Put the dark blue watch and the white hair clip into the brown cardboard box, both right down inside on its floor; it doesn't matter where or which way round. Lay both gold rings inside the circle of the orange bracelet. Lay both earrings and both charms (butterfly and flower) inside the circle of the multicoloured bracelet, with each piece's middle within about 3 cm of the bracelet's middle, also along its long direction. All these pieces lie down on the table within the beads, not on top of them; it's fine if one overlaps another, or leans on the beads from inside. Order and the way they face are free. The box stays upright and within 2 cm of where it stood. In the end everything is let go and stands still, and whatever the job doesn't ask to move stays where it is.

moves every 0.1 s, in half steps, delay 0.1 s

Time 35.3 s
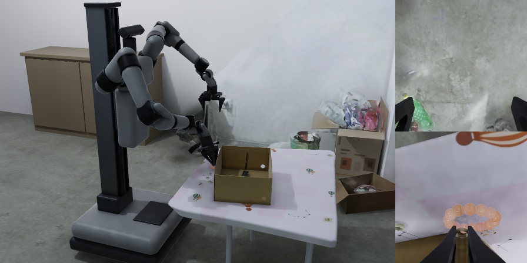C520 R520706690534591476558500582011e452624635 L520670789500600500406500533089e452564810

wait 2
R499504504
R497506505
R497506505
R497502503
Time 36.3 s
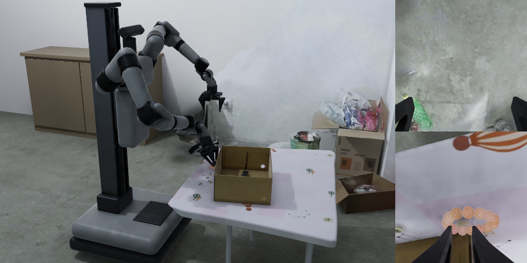C520 R520707690534591475558500581018e452624635 L520670789500600500406500533089e452564810

hold
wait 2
R492482500500498500500
R484466497502496502500
R474468478505484507505
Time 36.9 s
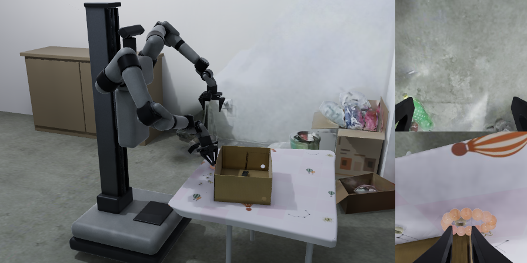C520 R519706692534591478557499582017e452623634 L520670789500600500406500533089e452564810

R473478445502474511505
R478492424503472513507
R490496426504474511500
R502494443501484506500
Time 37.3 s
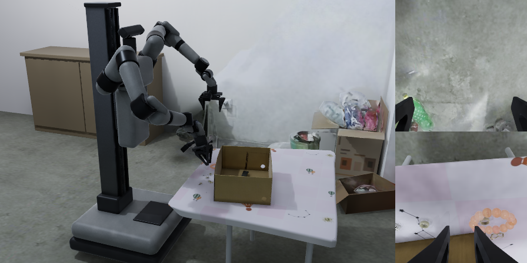C520 R512703685530595488541499591024e448615627 L520670789500600500406500533089e452564810

R508498453499486506500
R509502461501486506500
R512502462501488504500
R512500466502492502500
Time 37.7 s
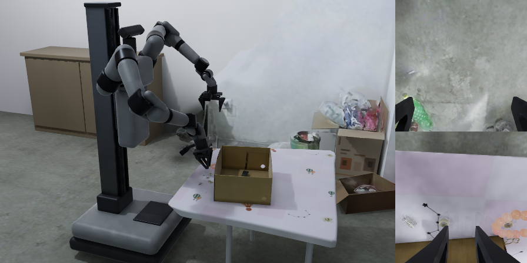C520 R512704678526596492530500595025e446610625 L520670789500600500406500533089e452564810

R511502478
R512504484
R510506490
R510506492498498500500
